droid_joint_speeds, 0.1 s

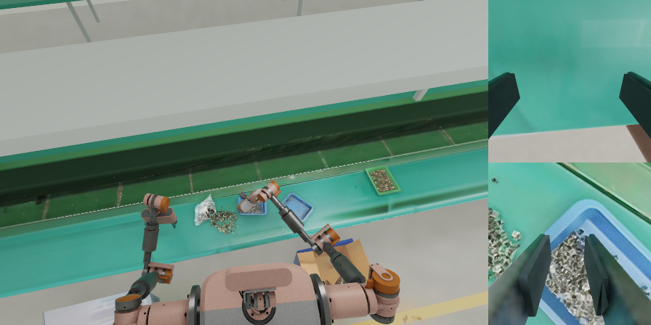R joints 143 -99 -125 -65 24 85 -1, 553 6 56, 36 28 -89, 64 -77 1, 25. L joints -114 -85 104 -109 -13 132 -19, 446 409 87, -2 0 -100, -1 -100 0, 78. Camera -81 31 1386, 56 -3 -83, -9 -100 -2

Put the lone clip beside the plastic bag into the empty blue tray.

[0.13, -0.17, -0.31, 0.26, -0.01, -0.36, 0.51, 0.69, 0.00, 0.00, 0.00, 0.00, 0.00, 0.00, 0.00, 0.00]
